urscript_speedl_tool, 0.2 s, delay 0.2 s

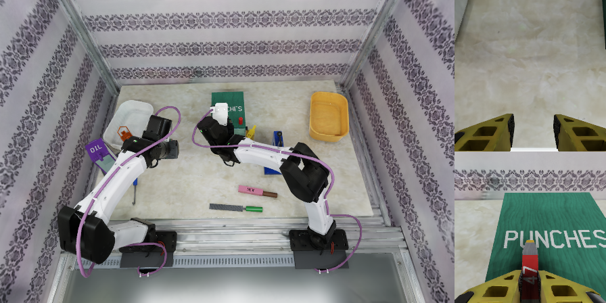R -42 779 587, 0 37 93, 100 -1 1, 12. L -230 787 456, 0 86 51, 100 0 1, 31. Camera 957, -2 87 49, 100 2 0

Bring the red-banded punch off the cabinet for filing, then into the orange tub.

speedl(in_tool([-0.068, 0.066, -0.165, 0.61, -0.90, -0.67]), a=5) # right
rq_move(255) # right
speedl(in_tool([0.000, 0.000, 0.000, 0.00, 0.00, 0.00]), a=5) # left
rq_move(169) # left
